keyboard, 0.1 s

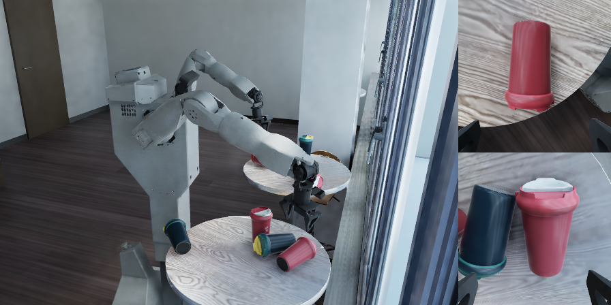R 239 707 1232, -4 99 12, 63 12 -77, 89. L 174 693 2209, 11 97 -21, -80 -3 -59, 89. Base. Head 0 32. Camera 871, 0 34 94, 100 0 0

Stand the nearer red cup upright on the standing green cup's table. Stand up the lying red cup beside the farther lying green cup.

R> f1 L> f2
